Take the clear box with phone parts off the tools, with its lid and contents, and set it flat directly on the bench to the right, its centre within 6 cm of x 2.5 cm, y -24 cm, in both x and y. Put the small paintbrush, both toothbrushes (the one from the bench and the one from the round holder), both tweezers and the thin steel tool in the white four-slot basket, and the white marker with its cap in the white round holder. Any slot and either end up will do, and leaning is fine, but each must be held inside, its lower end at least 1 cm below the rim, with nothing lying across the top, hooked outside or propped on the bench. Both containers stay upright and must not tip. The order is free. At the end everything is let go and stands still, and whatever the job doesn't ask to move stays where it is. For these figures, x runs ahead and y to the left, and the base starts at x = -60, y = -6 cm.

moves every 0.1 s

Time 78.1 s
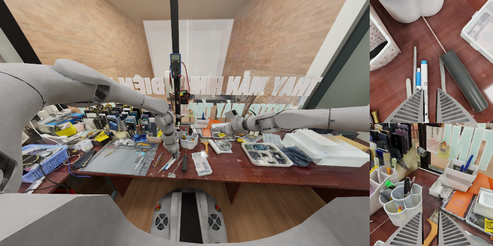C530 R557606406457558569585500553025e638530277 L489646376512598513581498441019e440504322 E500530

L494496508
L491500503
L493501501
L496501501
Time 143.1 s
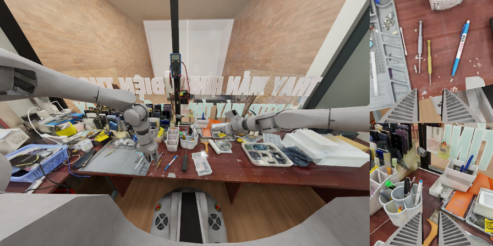C530 R557606406457558569585500553026e638530278 L457633356504600509597499475040e412494305 E500530

hold
hold
hold
hold
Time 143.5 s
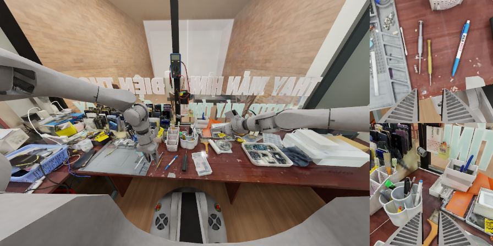C530 R557606406457558569585500553026e638530278 L457633356504600509597499475040e412494305 E500530

hold
hold
hold
hold
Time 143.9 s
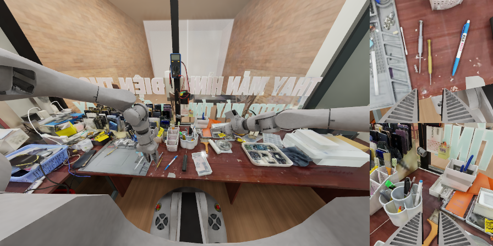C530 R557606406457558569585500553026e638530278 L456632356504600509597499475040e412494305 E500530

hold
hold
hold
hold
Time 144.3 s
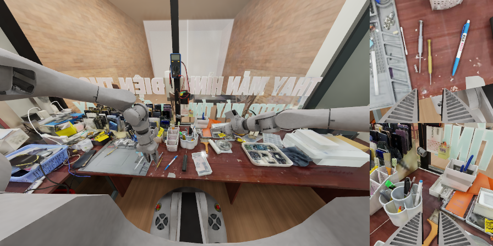C530 R557606406457558569585500553026e638530278 L456632356504600509597499475040e412494305 E500530

done
